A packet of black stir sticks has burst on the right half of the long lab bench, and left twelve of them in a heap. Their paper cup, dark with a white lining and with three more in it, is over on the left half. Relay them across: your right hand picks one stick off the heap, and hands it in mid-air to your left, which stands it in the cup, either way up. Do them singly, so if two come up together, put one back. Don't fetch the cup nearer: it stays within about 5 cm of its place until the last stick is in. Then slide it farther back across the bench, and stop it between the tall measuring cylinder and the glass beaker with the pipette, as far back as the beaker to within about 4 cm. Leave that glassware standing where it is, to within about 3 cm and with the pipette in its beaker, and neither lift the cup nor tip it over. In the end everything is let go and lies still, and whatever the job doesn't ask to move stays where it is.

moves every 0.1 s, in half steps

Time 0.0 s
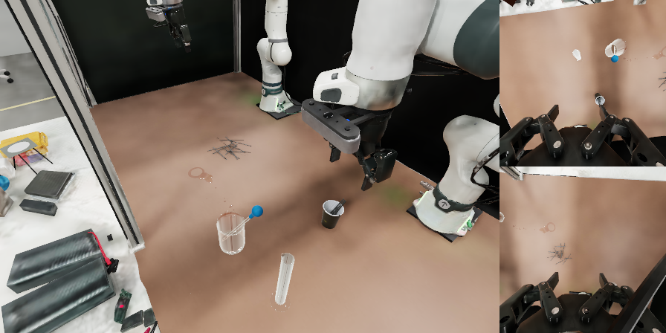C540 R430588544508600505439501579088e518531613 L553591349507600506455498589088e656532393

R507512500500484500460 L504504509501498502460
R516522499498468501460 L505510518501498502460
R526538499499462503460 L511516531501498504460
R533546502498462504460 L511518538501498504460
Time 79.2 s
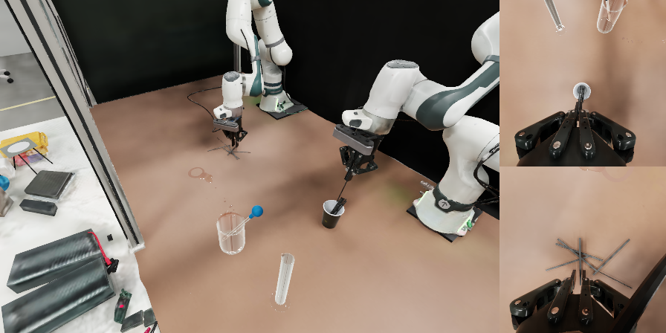C540 R483693516500600501409500541016e501542593 L580643402484598491444499583002e702537430

R497518499 L481572493
R499506498 L484560491
R502504499 L487560495
R500506500 L486564493
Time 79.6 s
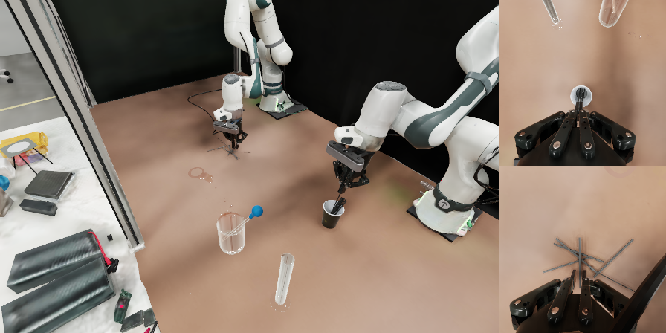C540 R483696516500600501408500540016e500543592 L577657401484598491444499583002e688532425

R497504499 L489550495
R500504500 L489536495
L492524498
R500502500 L494522502
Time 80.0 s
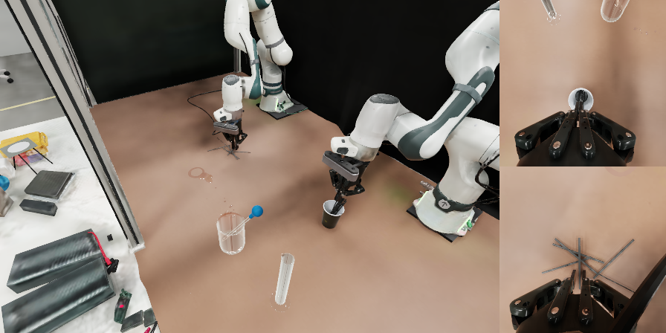C540 R483696516500600501408500540016e499544592 L576665400484598491444499583002e680531422

L494516499
R500502500500500500484 L496502498500500500514
R500500500500500500484 L498500501500500500511
R500490500500500500486 L498488501500500500510
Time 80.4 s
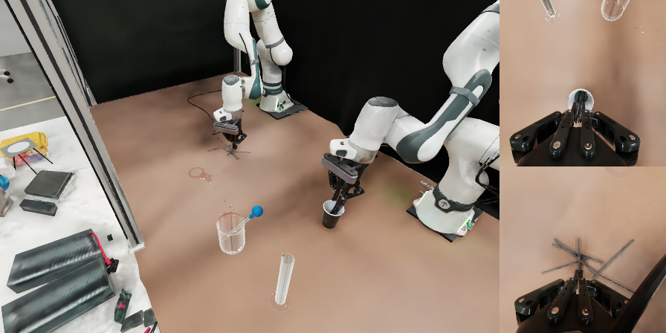C540 R482696516500600501408500540004e499543592 L576666400484598491444499583014e678530421

R500480500 L497478502
R505458497493490497500 L490458514507502503500
R509444496490482492500 L484448523513502505500
R522436483486476490500 L471440539522504507516
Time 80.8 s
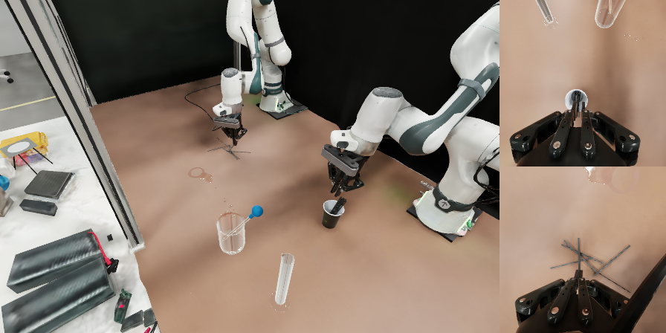C540 R483688514503600495405504531003e503540597 L573657403481598496445492583015e684531421

R532432469483472490497 L460440549524504508516
R542442459484476491497 L455450555524504508513
R540452466487480495497 L459462550519502507500
R537462465489480495497 L460470549516502506500
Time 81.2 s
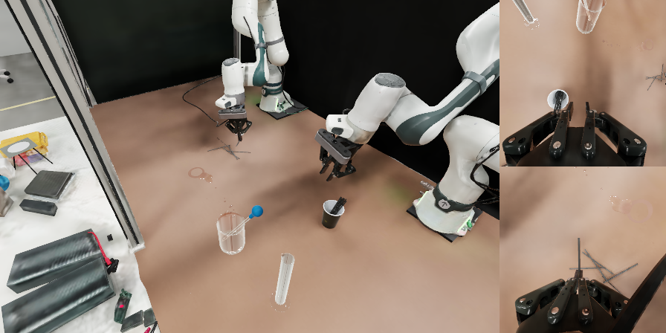C540 R491677506509598485402511514003e507536601 L564647413476596511447477582030e685530418

R537464458487482495497 L457470551516502506500
R537466455487482495497 L457472551519502507500
R540470456488482496497 L457478551519504507500
R542474455488482496497 L455480552519504507500
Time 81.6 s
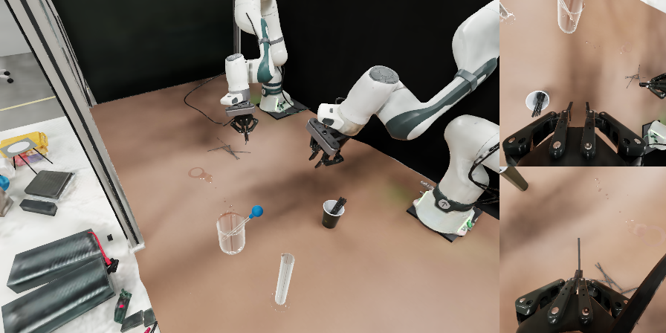C540 R499670496514596478401514499003e508536602 L556641424471593523450465579030e681530415

R540474451485480496497 L451482553517502508500
R538476453485480496497 L453484551516502506500
R538476453486482497497 L454488553516502506500
R540476451486482497497 L452490554519502507500
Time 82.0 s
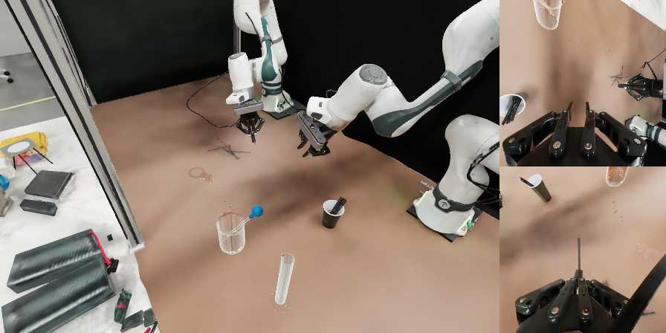C540 R508665486520593470403515483003e504538601 L546638435468588534452454575030e674529412

R541480453486482497497 L453492551517502508500
R536482454482480498497 L454498550520502508500
R531482457481478501497 L458500548520502508500
R524488472487484499497 L468504534516502506500
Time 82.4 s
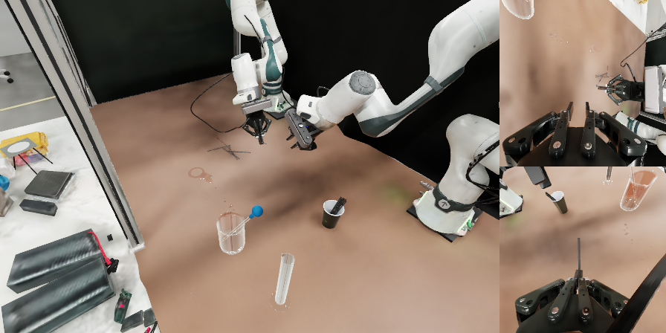C540 R514661477525589462406513469003e499540599 L539637444464582545456443569030e666530410

R519490478487486499497 L474506525514502507500
R516488474484482501497 L475504524517502508500
R517490479484484501497 L479508526516502506500
R512494485486486500497 L483510518513502505500
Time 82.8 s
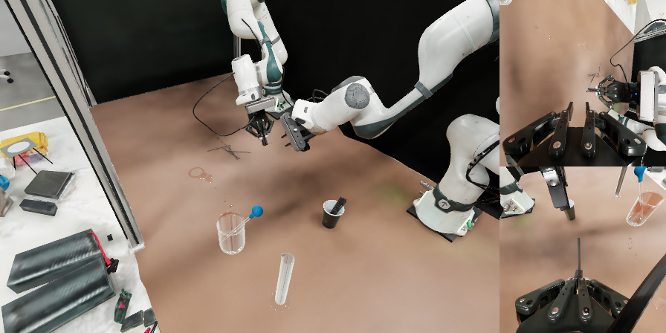C540 R518660472529585457410509458003e494544598 L534638450462575554459434563030e660531408

R510492486486486500497 L486506515513502505500
R509494489486486500497 L489508512513500505500
R507494493489490502497 L490508510511500505500
R507494493491492501497 L490508510505500504500
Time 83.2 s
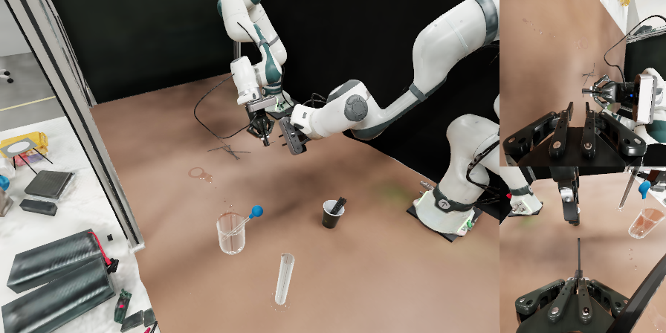C540 R520658469532581451414504449003e489547598 L532639452459569560462427557030e657531407

R509494492491492501497 L491510508
R508494490491492501497 L490512510
R502498496494494502497 L493510504
L496504501
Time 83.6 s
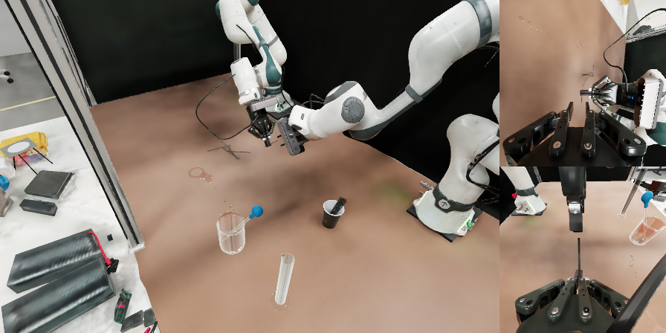C540 R521658468534579449416500445003e486549598 L531640454459568561462427557030e654532407

hold
hold
hold
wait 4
L489510512499500498492
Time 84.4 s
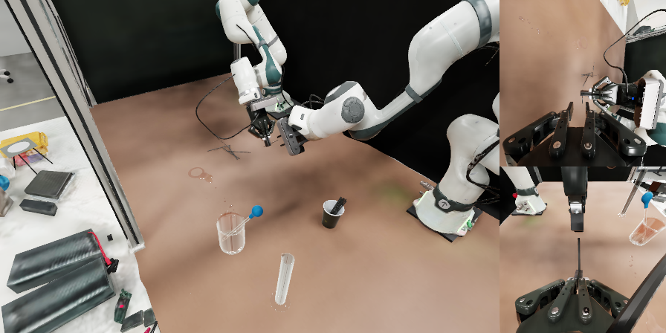C540 R521658468534579449417500445003e486549598 L531641454459568561462427557029e653532407

L479518526498500497492
L474522530498500497486
L479520522497500499492
L491510508500500500488
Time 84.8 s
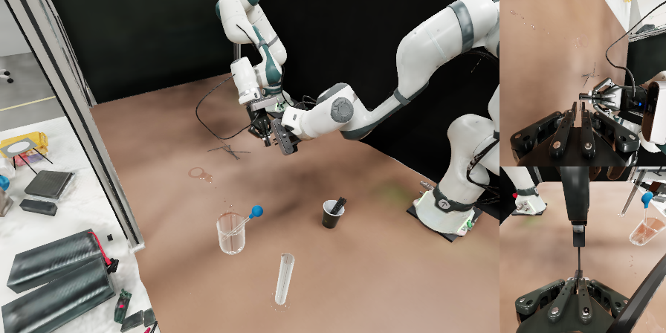C540 R521658468534579449417500445003e486549598 L527645459460569560461428558013e647534406

L497504507500500500494
L498498501500500500487
L498498501500500500492
R500500500502500499514 L498500501500500500493
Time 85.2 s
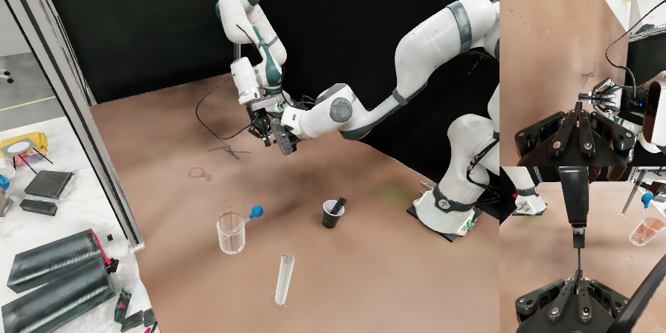C540 R521658468534579449417500445003e486549598 L527645459460569560461428558002e647535406

R500500500502500499513
R488496515502500499513 L508488487497500499500
R477494530 L519476475493500497500
R460498551508502504500 L537468458487498495498
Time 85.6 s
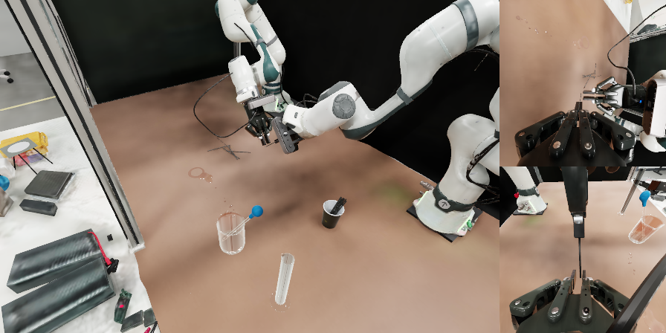C540 R519657471534579449417501445016e485549601 L527643457460571558461429559002e649534406

R456502559513502508500 L550472452483498492498
R467498544513502508500 L541482460486498493498
R468502541512502507500 L541486460486500493498
R458510548513502505500 L543490454486500493498
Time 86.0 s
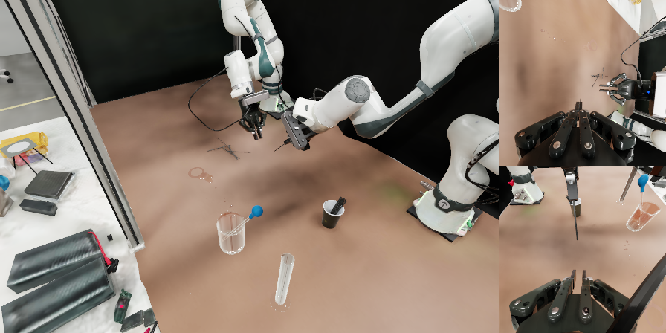C540 R511657480530584455416501446016e489544608 L536639448462578550458438566002e661530408

R447514558514502507500 L555486446484498491498
R472506533508502504500 L536488468492498496498
R475510531508502504500 L533496470491500497498
R465516538509502506500 L539502461487500495498
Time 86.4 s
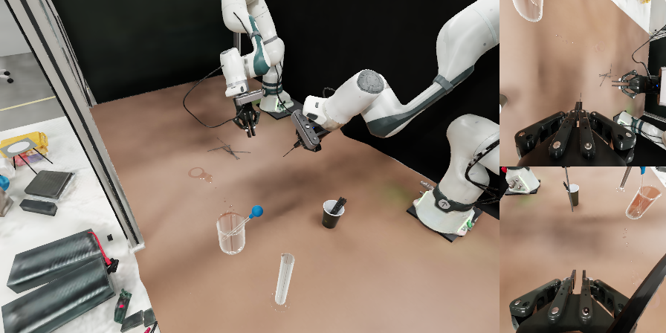C540 R504659489527588461415502447016e491541612 L543637441465583543455445570002e671529410

R445520554513502508500 L556494443483498492498
R471512532508500504500 L539490469491498497498
R473514528508502504500 L536498471492498496498
R465522534510502508500 L541506460488500493498
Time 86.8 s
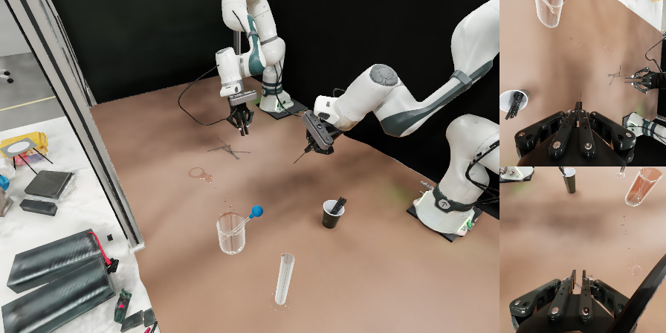C540 R496662496523591466414502448016e494539615 L552636433467588535453453574002e680529413

R447530550514502510500 L554498444483498492498
R471518529508502504500 L536492468491498497498
R474522525508502504500 L534500472491498497498
R464532532512502507500 L541506460488500493498
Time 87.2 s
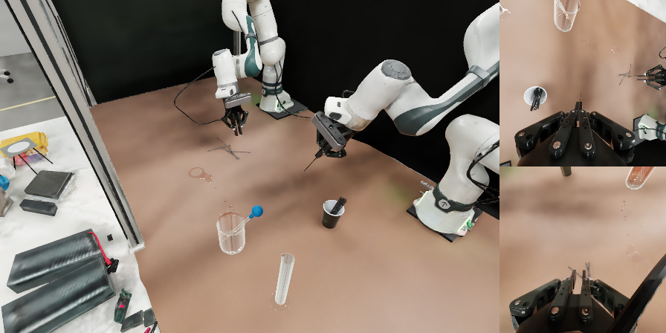C540 R487668505518595474414502450016e496538614 L561636423471592525450463578002e690531417

R450542544513502508500 L557502445484498494498
R457542536514504510500 L557498449483498492498
R464546532516504509500 L552504452480498492498
R475534520513502508500 L536504464486498493498
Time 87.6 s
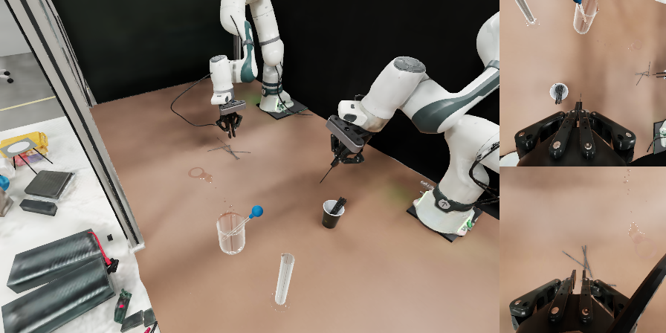C540 R479677513512598483412502452016e496539610 L571637412475596513448475582002e699533422

R479530512511502509500 L529502471487498495498
R479530512513504508500 L528504474484498494498
R487530509513504508500 L524504474484498494498
R488522503510502508500 L520502479487498495498
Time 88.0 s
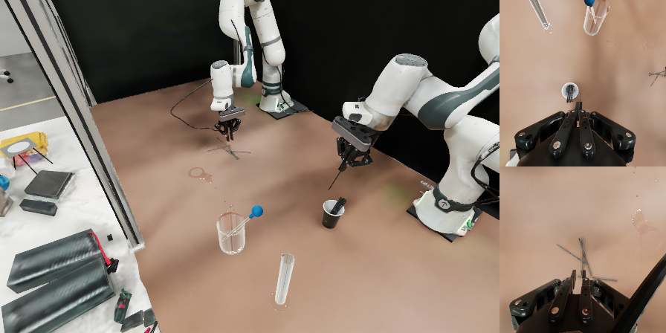C540 R477682515508599490412502453016e495540606 L576637408478597504447484583002e702535425

R489520505510502508500 L517502482487498495498
R494518502510502508500 L513500484487498495498
R493514500509502506500 L512500489489498495498
R493512500506502506500 L511502488491498497498
